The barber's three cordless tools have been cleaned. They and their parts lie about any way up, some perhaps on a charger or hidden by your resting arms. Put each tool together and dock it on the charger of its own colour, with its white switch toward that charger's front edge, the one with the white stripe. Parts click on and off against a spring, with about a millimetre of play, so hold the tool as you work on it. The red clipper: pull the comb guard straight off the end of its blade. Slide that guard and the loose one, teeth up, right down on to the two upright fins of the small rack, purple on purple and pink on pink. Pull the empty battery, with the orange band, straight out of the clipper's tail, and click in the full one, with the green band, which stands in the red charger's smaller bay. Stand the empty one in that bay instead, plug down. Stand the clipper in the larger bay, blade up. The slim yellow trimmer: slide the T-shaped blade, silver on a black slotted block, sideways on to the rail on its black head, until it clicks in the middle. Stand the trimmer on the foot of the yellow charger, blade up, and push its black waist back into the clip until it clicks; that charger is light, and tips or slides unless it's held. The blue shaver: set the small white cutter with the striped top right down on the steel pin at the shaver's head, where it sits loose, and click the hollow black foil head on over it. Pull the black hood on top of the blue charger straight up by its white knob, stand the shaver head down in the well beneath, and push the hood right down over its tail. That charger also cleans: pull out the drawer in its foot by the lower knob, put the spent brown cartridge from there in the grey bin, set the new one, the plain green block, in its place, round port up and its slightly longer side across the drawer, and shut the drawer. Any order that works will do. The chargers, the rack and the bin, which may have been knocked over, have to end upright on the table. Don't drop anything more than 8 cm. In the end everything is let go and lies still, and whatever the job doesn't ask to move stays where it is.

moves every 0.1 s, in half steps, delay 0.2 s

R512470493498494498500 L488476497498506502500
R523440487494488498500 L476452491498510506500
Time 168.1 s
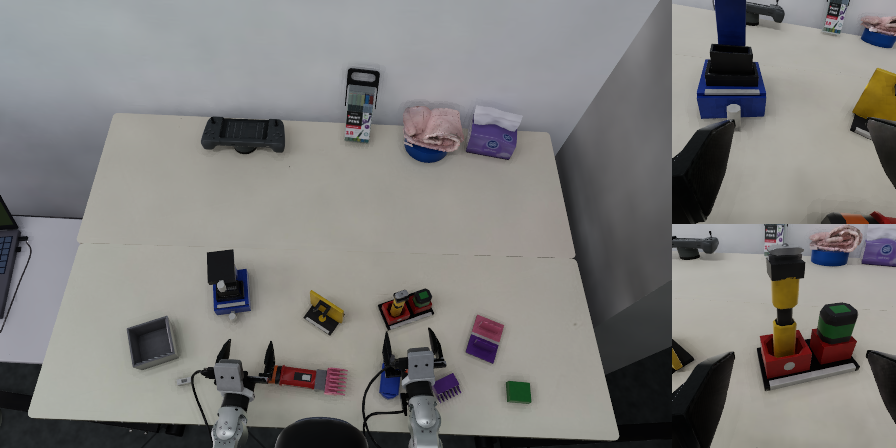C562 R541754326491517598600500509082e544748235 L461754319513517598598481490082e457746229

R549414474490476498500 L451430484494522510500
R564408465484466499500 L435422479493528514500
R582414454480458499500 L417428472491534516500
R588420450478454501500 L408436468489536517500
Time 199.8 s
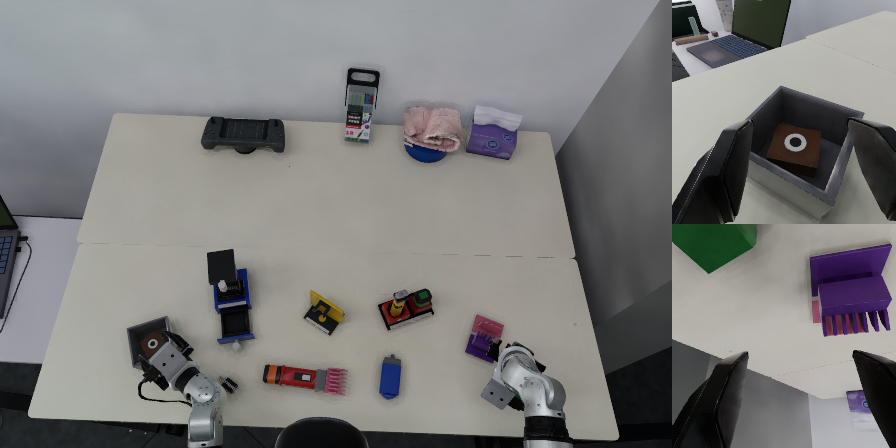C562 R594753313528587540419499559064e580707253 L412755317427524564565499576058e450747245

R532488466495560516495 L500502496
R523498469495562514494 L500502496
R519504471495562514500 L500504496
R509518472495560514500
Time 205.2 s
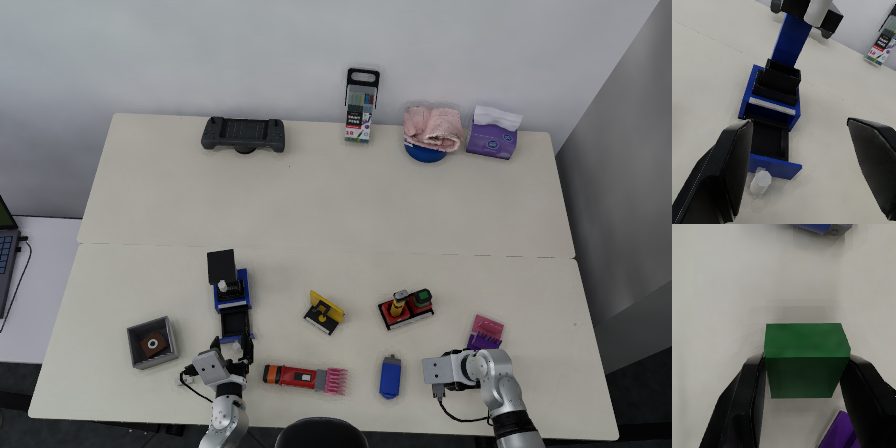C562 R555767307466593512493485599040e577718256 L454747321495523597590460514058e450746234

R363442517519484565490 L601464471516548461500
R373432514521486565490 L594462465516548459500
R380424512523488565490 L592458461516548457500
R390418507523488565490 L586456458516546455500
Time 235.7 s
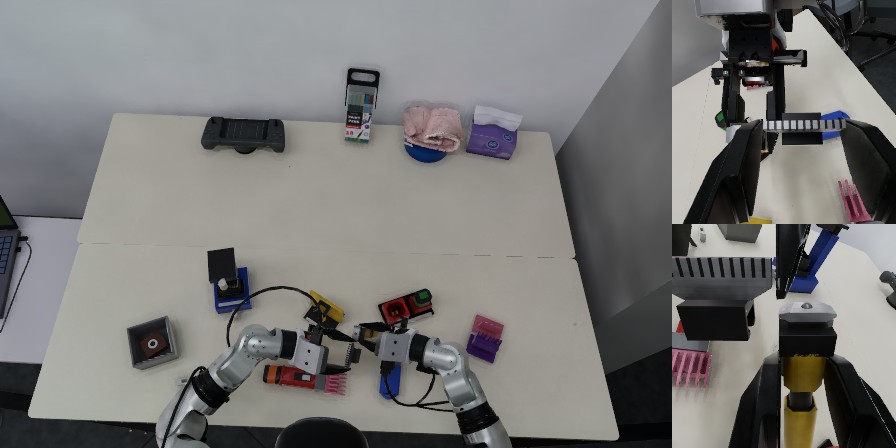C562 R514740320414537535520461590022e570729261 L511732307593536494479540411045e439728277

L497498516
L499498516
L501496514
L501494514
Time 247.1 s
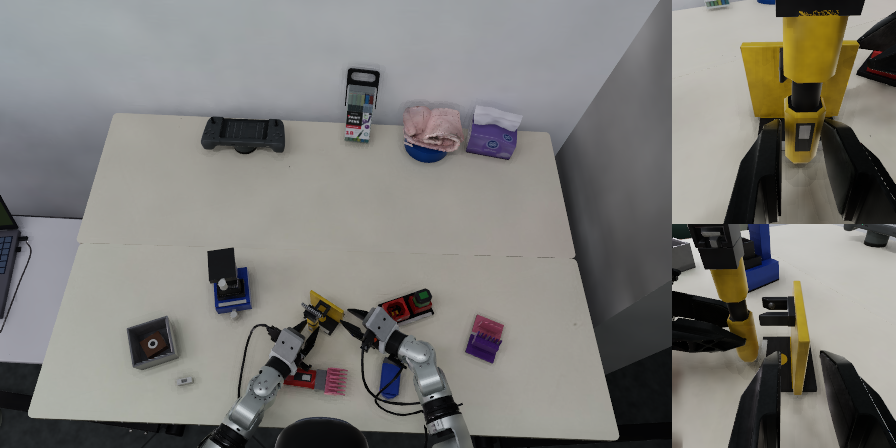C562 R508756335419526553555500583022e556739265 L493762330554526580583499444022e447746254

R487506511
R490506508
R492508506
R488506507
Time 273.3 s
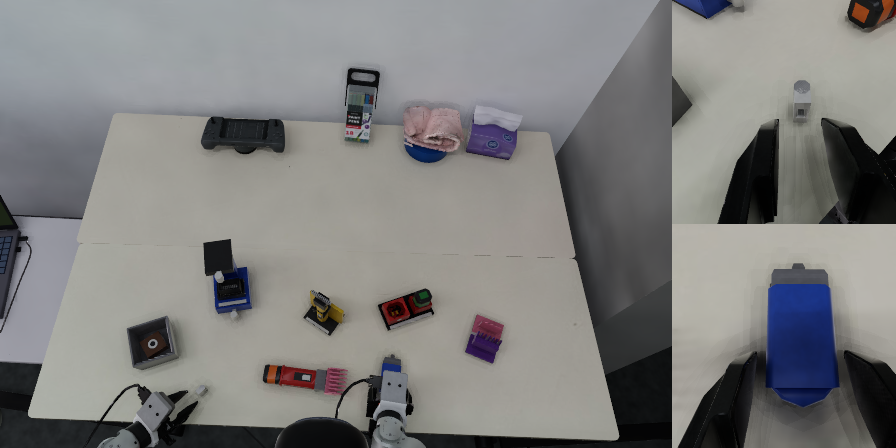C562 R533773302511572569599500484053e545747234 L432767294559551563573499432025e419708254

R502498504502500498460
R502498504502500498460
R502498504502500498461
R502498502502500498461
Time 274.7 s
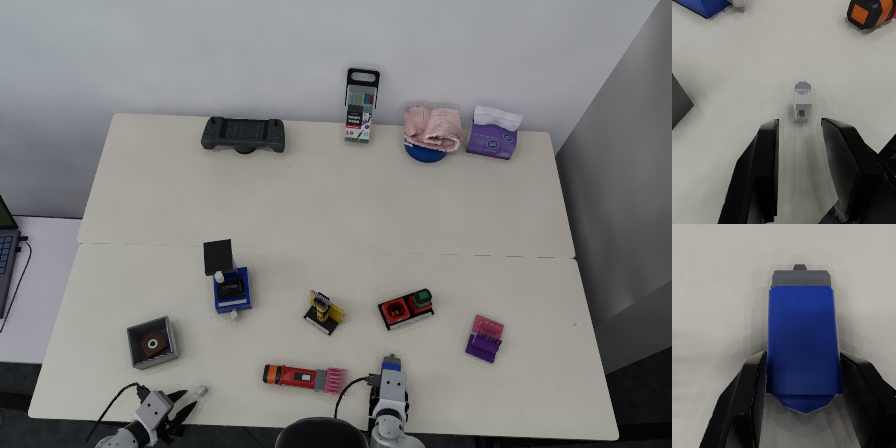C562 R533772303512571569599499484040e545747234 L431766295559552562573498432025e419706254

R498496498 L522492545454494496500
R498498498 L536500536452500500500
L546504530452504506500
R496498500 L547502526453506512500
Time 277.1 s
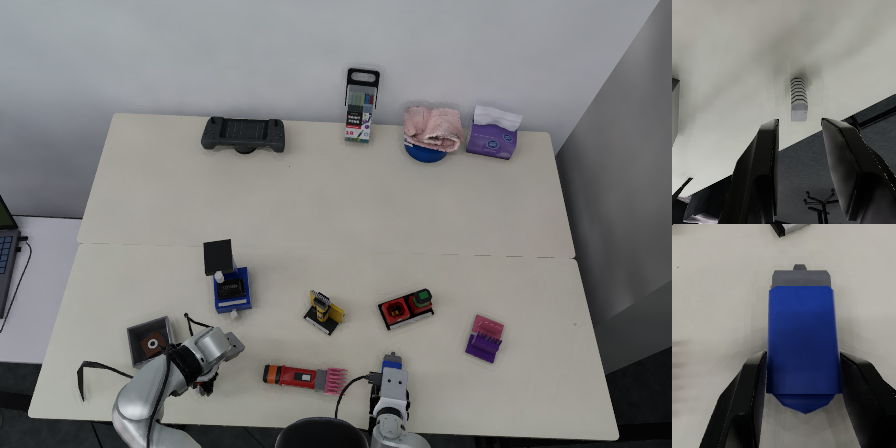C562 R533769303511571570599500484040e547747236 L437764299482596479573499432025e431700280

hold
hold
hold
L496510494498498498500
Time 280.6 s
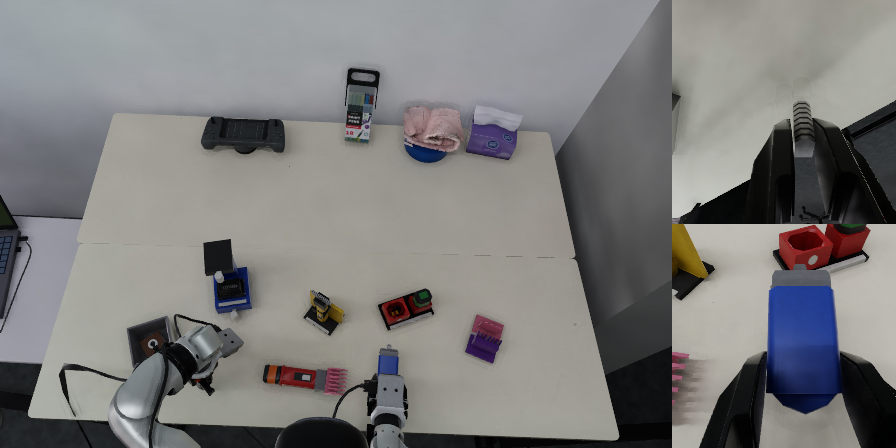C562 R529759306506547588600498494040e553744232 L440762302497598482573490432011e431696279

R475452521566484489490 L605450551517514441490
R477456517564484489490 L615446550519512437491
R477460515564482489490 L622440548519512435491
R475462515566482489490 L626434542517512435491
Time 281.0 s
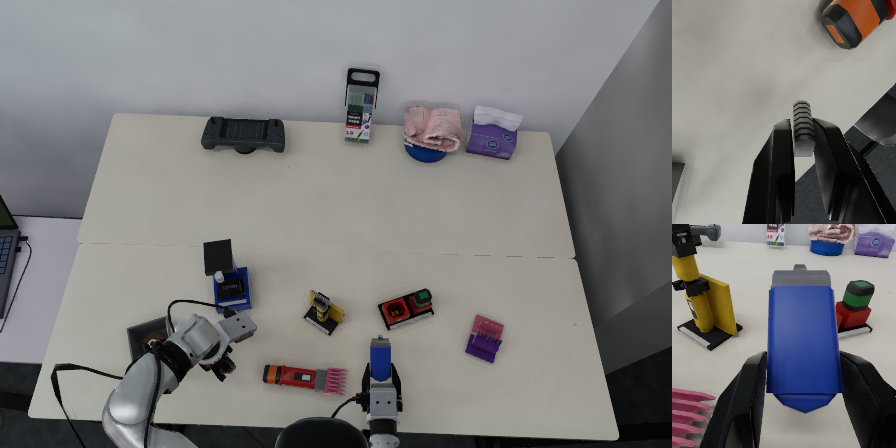C562 R526752309501516599600494500040e556742231 L454757308524596488562475426011e430693278

R475464513563482487490 L624432536517512435491
R478470507554484489490 L620426532517510435491
R484476503544488490490 L618422530517508435491
R490486498526492495490 L616414528517508433491
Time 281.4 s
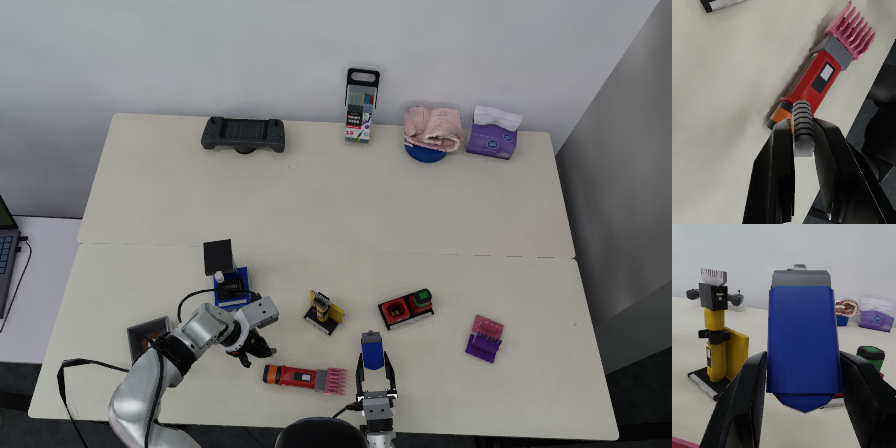C562 R522746313489476597599486507040e555744236 L477747314561579492542460419011e432695280

R494492498512496495490 L611414525517506433491
R498496498 L603412525519504433491
R500496498 L601410523521504433491
R500496498 L595420521521502433491e521552515
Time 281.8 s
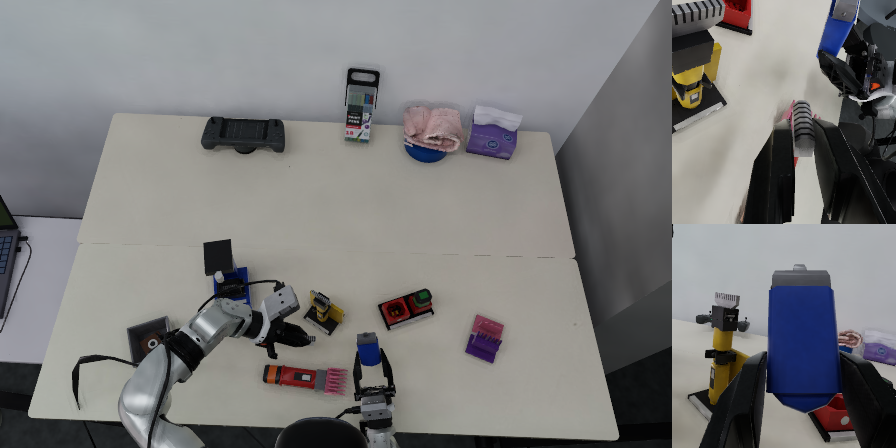C562 R521744313486467593598483509040e555745239 L493737316583556493524453415011e434699283

R500496498 L597424517521500433491e527562517
R500496500 L581442516519496445491
L571454513520496455490
L539470512515496473491
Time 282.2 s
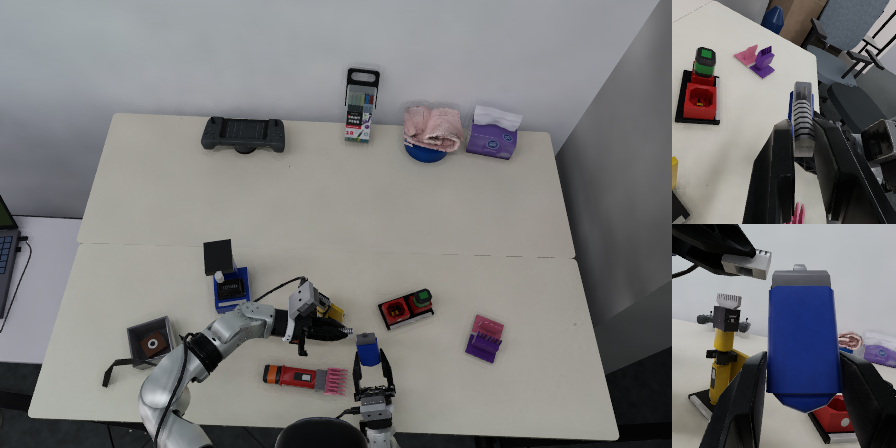C562 R520744313485466593598482509040e555745239 L512728318598518495504454411011e438709286

R490500498 L518474509511498485491
R482500497500492500490 L508474506508500494491
R492498498 L508478502506500494491
R510498502 L504480502506500496491
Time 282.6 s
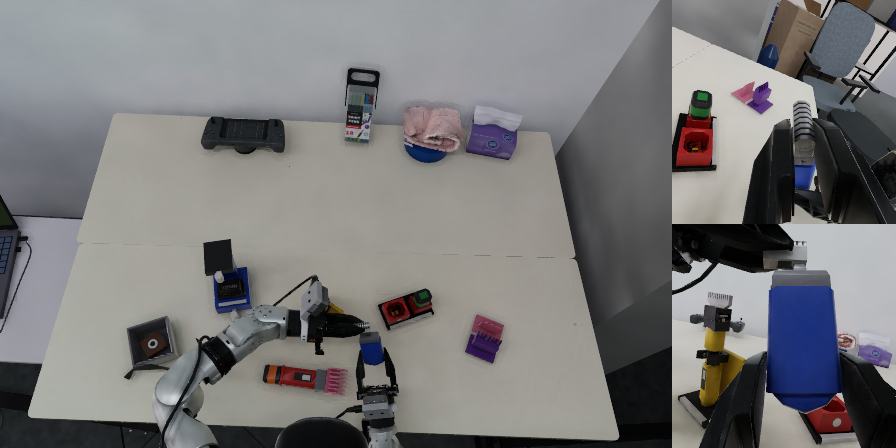C562 R519744312483467593598481511040e555745239 L517727319600509497501458409011e441713286

R508498502 L504478502506500496491
R506500502 L504484500
R504502502 L502488502
R504502502 L500494500
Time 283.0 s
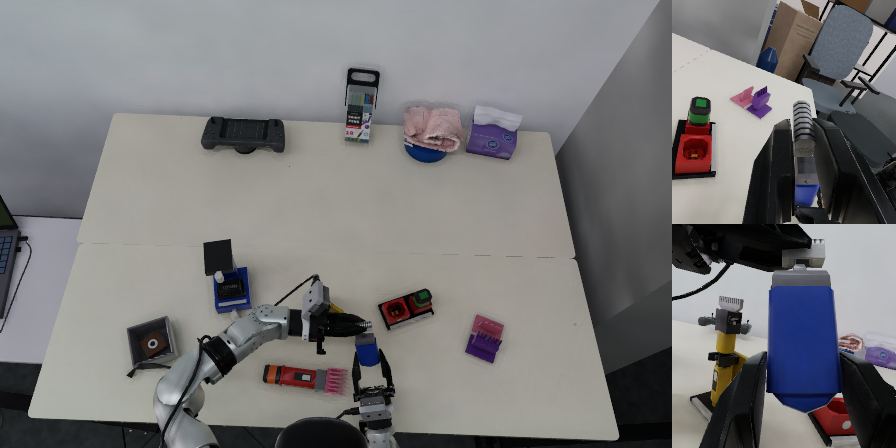C562 R520744312485466593598482509040e555745239 L517725319600508498501460408011e441713287

hold
hold
hold
hold
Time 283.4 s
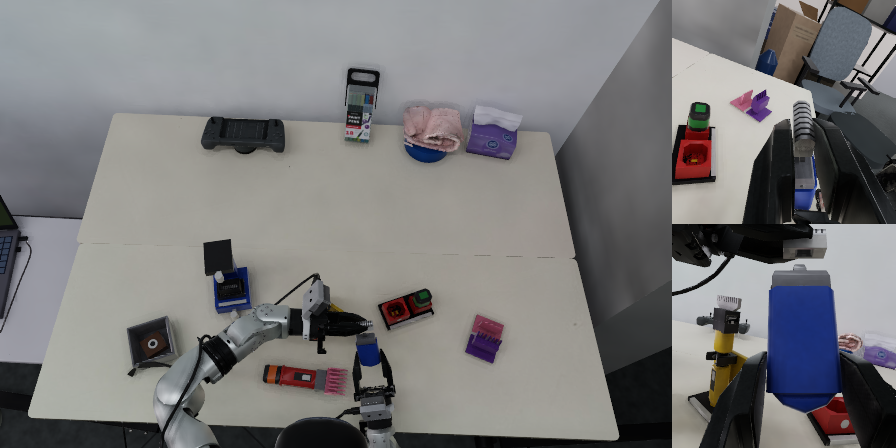C562 R520744313485466593598482509040e555745239 L517724319600507497500460408011e441713287

L500504500
L498506496498498498491
L498508494
L498510492496498496491
L500510494
L500512496
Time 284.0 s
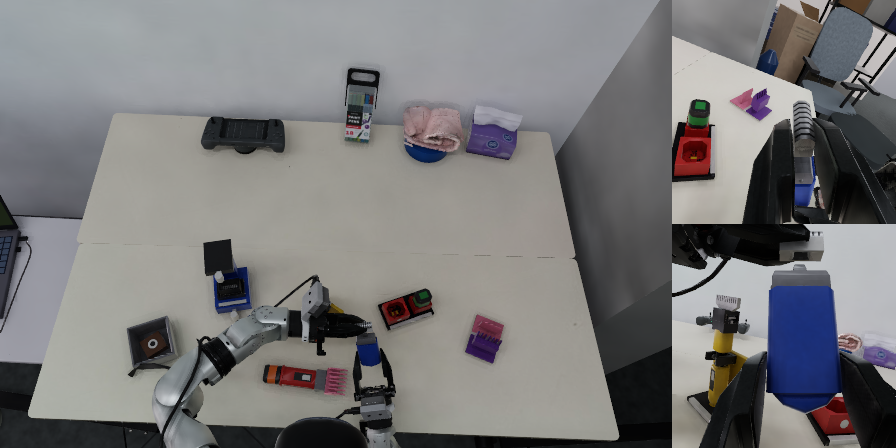C562 R520744313486466593598482509040e555745239 L517725319600507498501460408011e441714286

L502512496
L504516494
L504518492
L504520492
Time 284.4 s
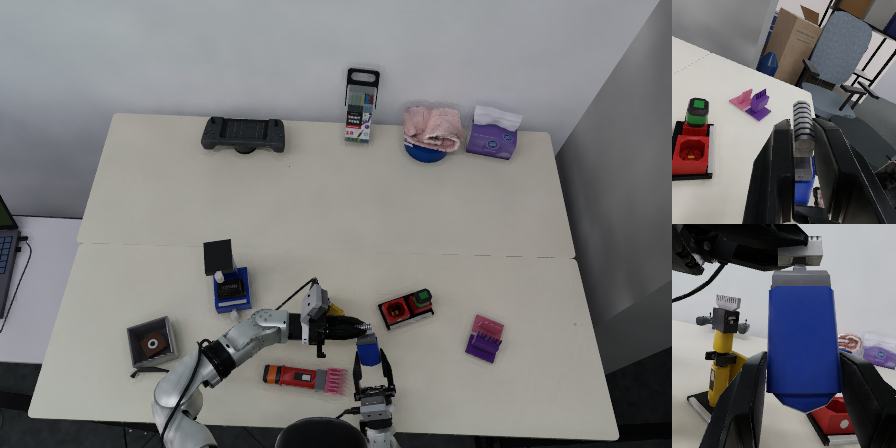C562 R520744313486466593598482509040e555745239 L517726318600505499501459409011e440715286

L502514492
L502510494
L500508496
L500508496
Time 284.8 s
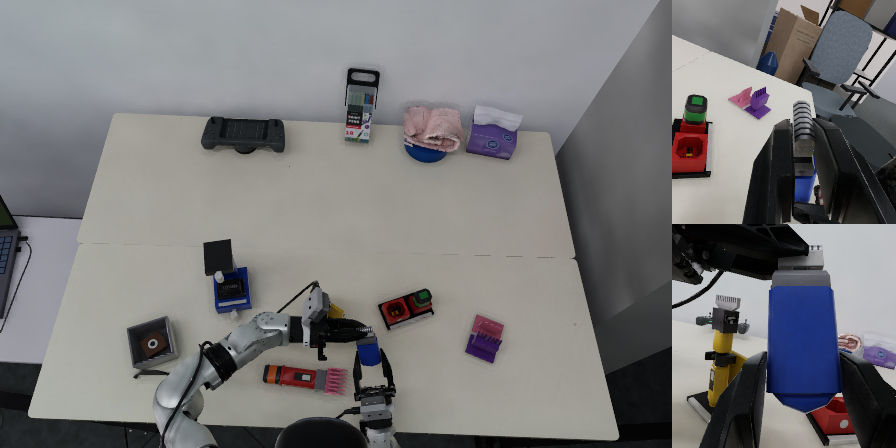C562 R520744313486466593598482509040e555745239 L518728317600505499501459409011e440716285

L500508496
L500508496
L500508496
L500504498
hold
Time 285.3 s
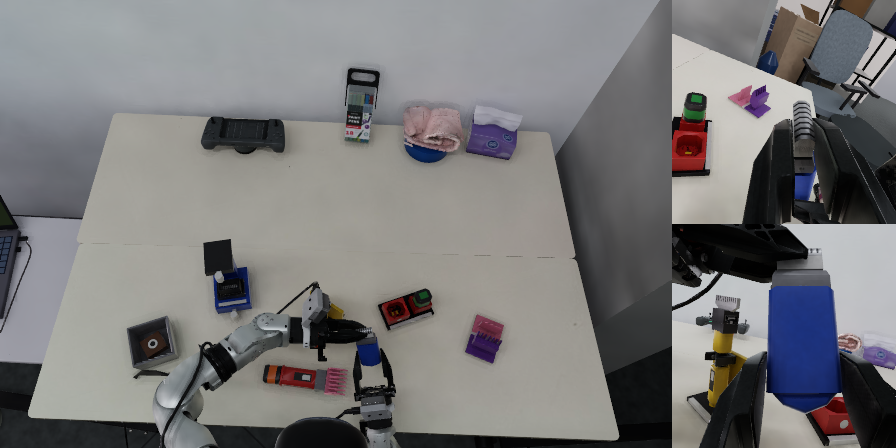C562 R520744313486466593598482509040e555745239 L517729317600506499501459409011e440716285

hold
hold
L500502500500502502516
L500502500500502502516
L500500500500500500512
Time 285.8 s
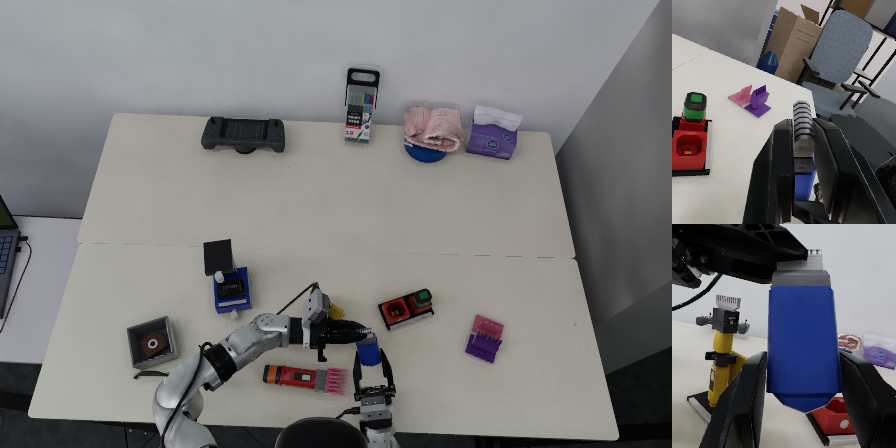C562 R520744313486466593598482509040e555745239 L517729317600505499501459409013e440716285

L500496502
L502496502
L500496502
hold
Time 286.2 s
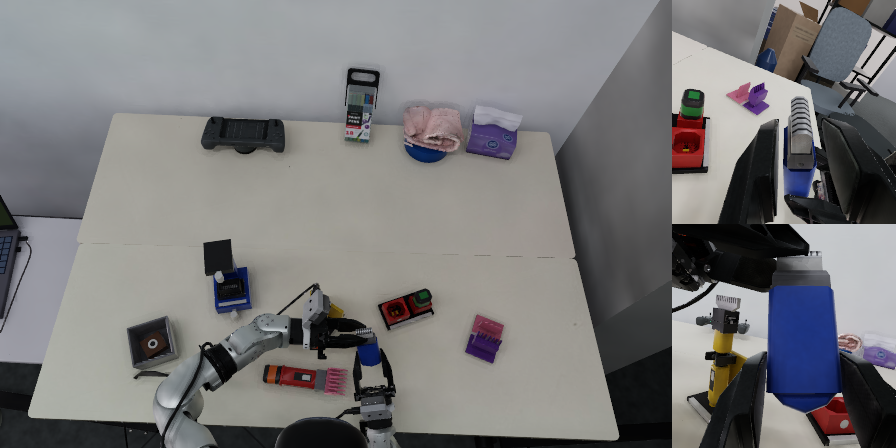C562 R520744313486466593598482509040e555745239 L518729317600506498501459409025e440716285

L482496503
L464494504
L456494500
L460496496
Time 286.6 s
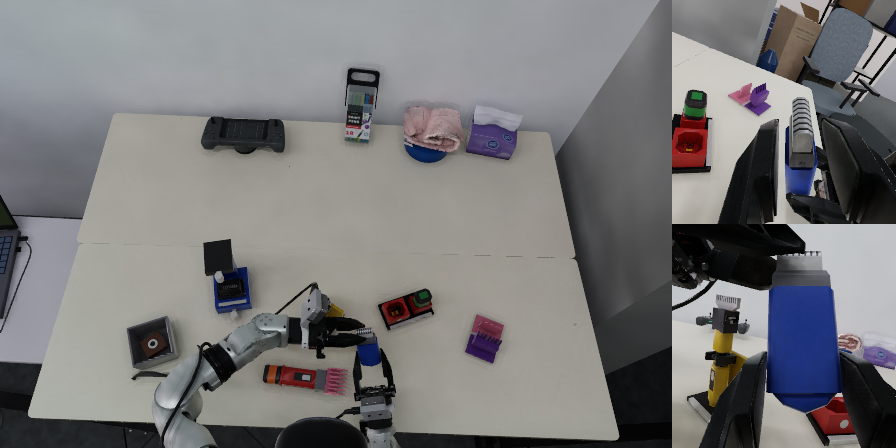C562 R520744313486466593598482509040e555745239 L516729317600506499502459409025e439716285

L448508509500488502500
L433520521502476506500
L431532531505460512500
L442538535507450514500
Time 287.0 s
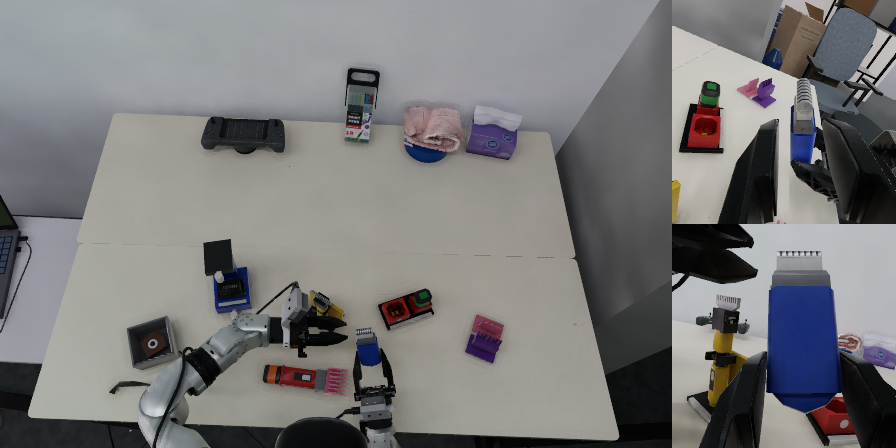C562 R520744313486466593598482509040e555745239 L506730319600508503506459409025e434714281

L452538536509446516500
L456534538511444515500
L458532536509444518500
L456532534509442518500
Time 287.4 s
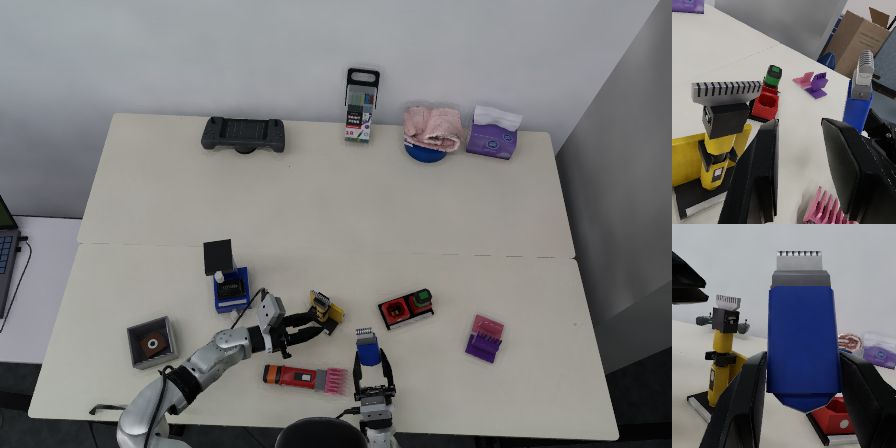C562 R520744313486466593598482509040e555745239 L496737325593516534537464414025e428714274

L450530532507442516511e491520474
L443532531507442516511e495524476
L437524529509442518514
L435520527509442518509
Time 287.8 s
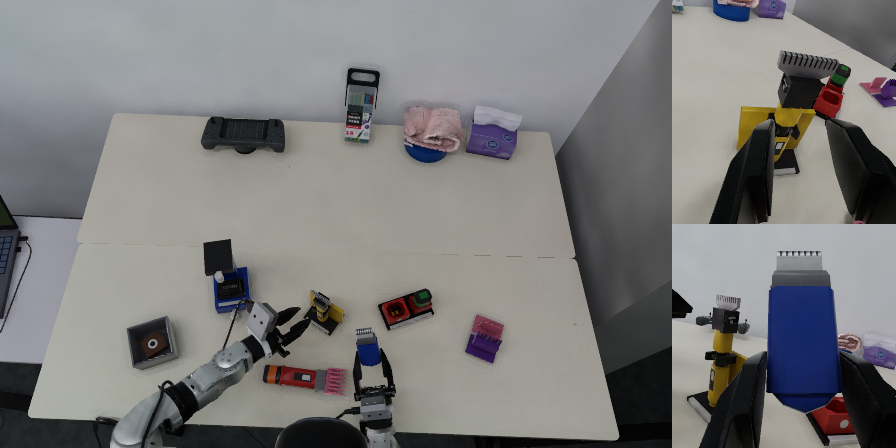C562 R520744313486466593598482509040e555745239 L487744331573523564569472433033e426716270

L429524519505442518514
L423526516505442516510
L415526514505442518511
L411526514503442518506
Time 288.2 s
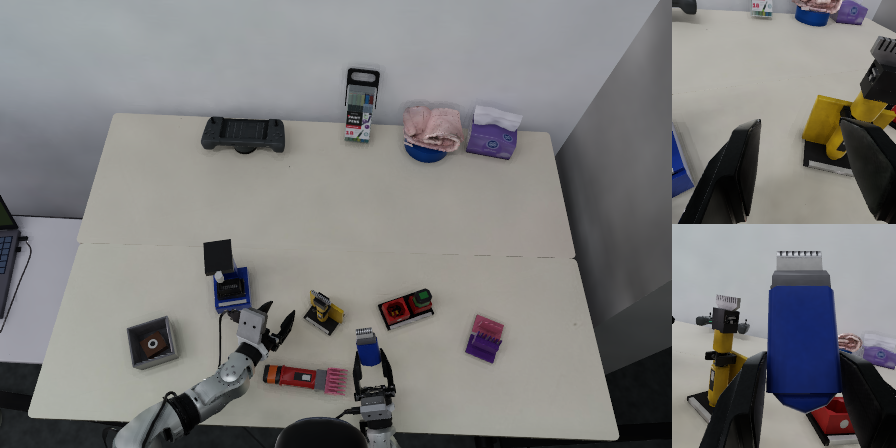C562 R520744313486466593598482509040e555745239 L475748335542527587590483461050e426720267

L401528519503442520500
L397530521501442520500
L407530525501452516500
L419526528501462514500e518526505
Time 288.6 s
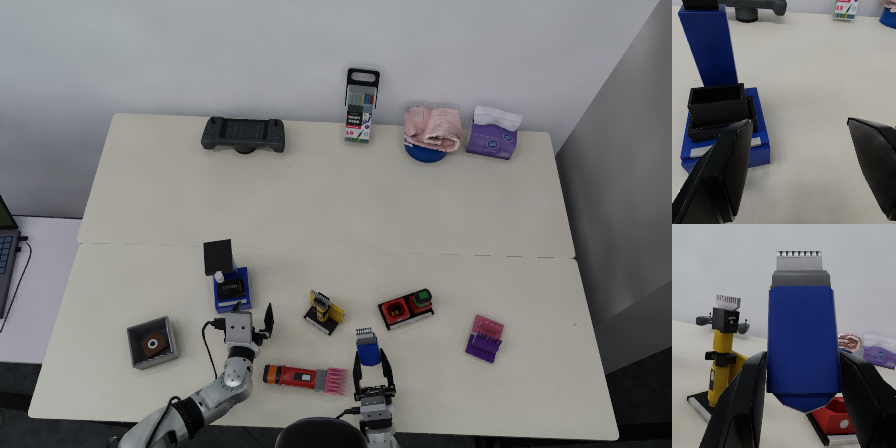C562 R520744313486466593598482509040e555745239 L460752339507528596600492495058e428723267

L449514521502480510500
L472506509500490508500
L490504498498498506500
L498506496
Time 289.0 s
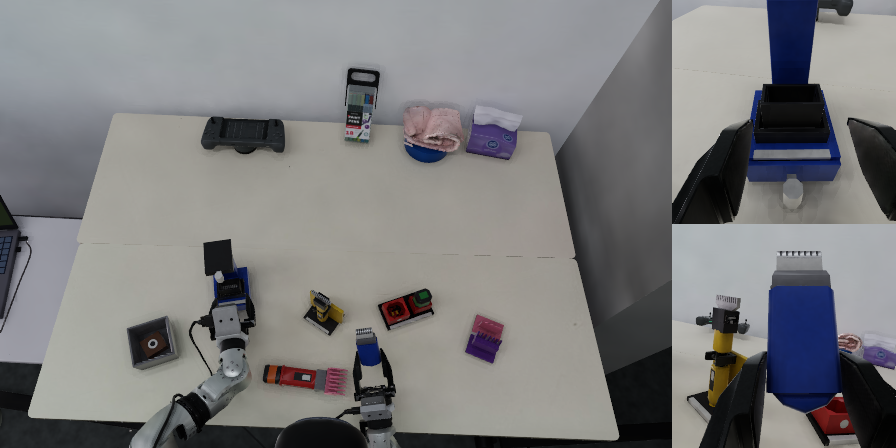C562 R520744313486466593598482509040e555745239 L448755343485526595599498516058e430727268

L500504498
L500504498
L500504498
L500504498
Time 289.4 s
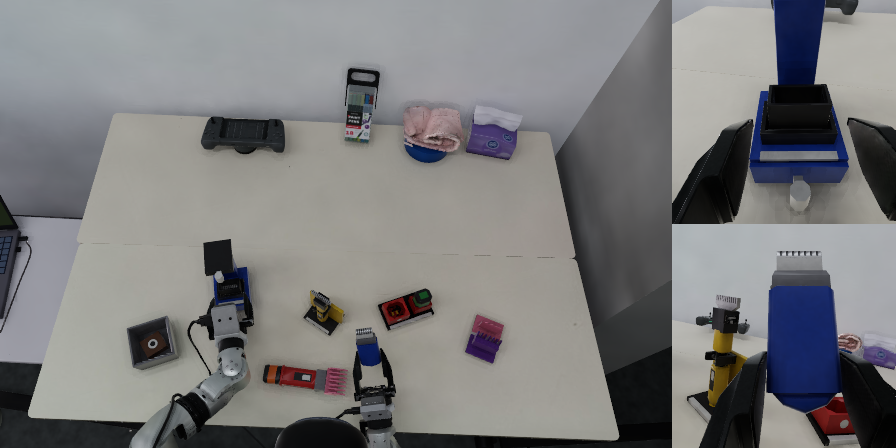C562 R520744313486466593598482509040e555745239 L448756343484527595599499516058e430727268

L500504498
hold
hold
L499506512498502498500
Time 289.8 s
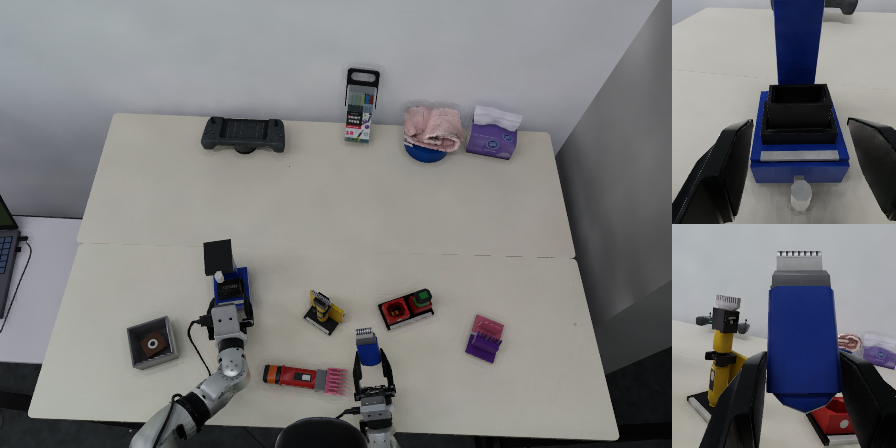C562 R520744313486466593598482509040e555745239 L448756343485527595599500516058e430727268

L497508522496502498500
L495508526
L495504522496500498500
L495502518
L497500518
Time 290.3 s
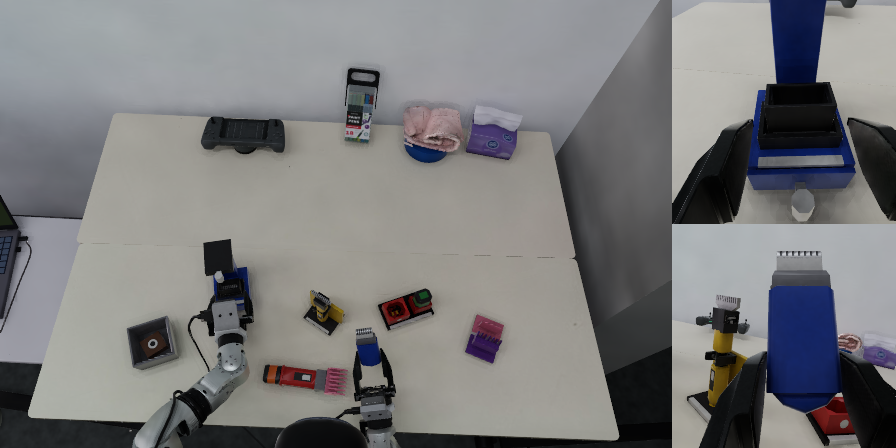C562 R520744313486466593598482509040e555745239 L448758346485529595599500515058e431727269

L497500520
L497498522
L495498520
L497496514
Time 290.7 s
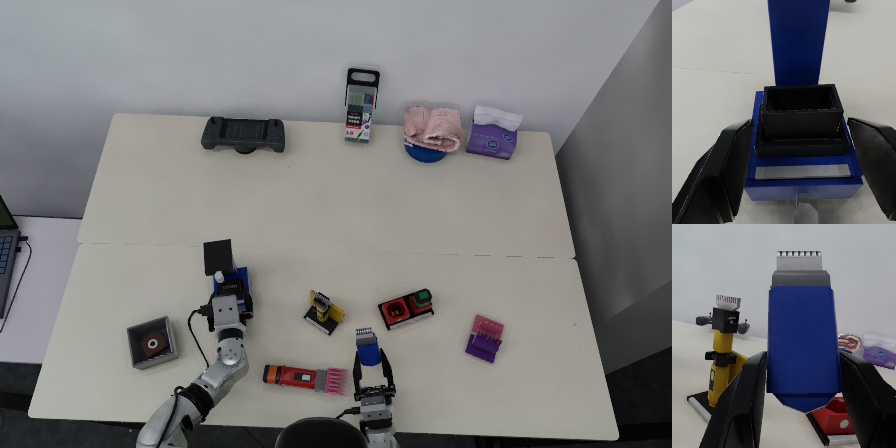C562 R520744313486466593598482509040e555745239 L447759348486531594599501515058e433728271

L496494510
L500492508
L500492506502500498460
L500492506502500498460
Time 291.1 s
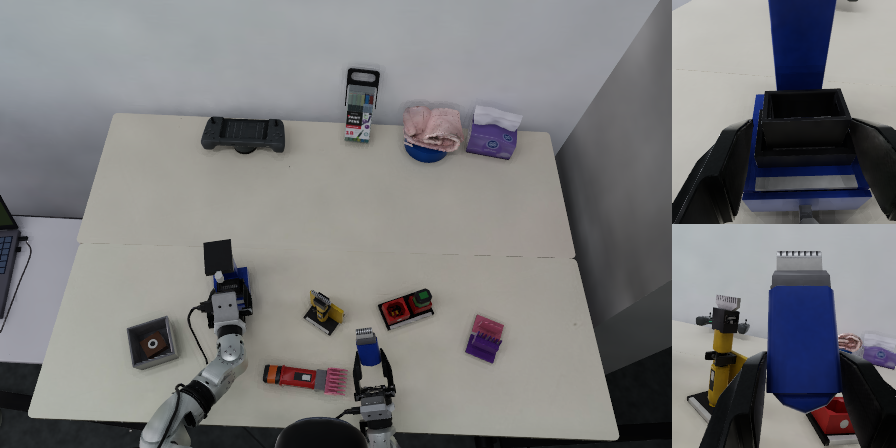C562 R520744313486466593598482509040e555745239 L447760350486531594599501515058e434728272

L498494504502498498460
L500494504502500498460
L500494502502500498460
L502496502502500498460
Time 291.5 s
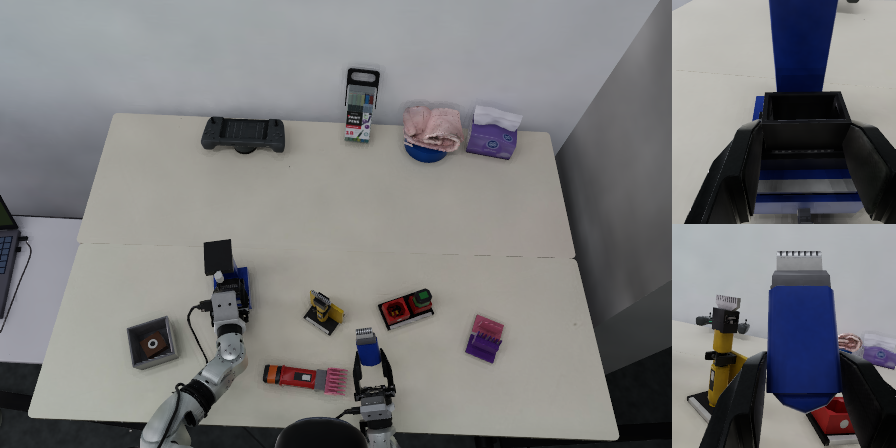C562 R520744313486466593598482509040e555745239 L447759351486531594599500515045e434728272

L500496502
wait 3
R494496496496488508490 L500484500
R488494493493474516490 L500472498
R481490489487460527490 L502462498
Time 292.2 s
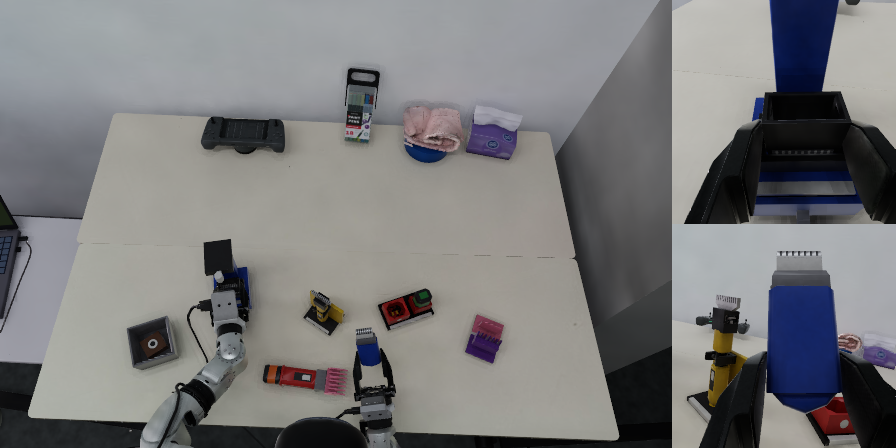C562 R520744313485466593598482509040e555745239 L447759351486530594599499515045e434727272

R477488487486452533490 L504466498
R475486487486450537490 L512466493504504508490
R475484487486448539490 L519466489513504517490
R477486487484450539490 L533458482526508531490
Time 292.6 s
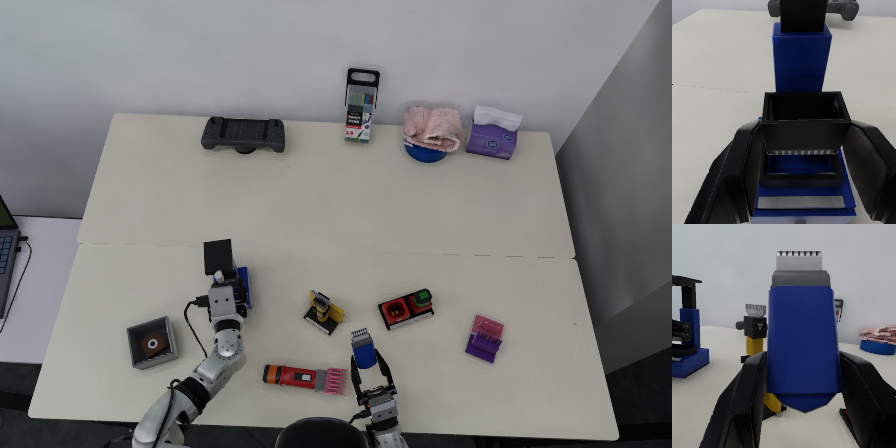C562 R517742311465469588593499537040e561742242 L447751351486528595599499515045e432725272

R481490487482450535490 L541454476536510540490
R481492487482452535490 L549452474542512544490
R483490487484452535490 L549456474542512546490
R481488487484450535490 L547460474542512546490
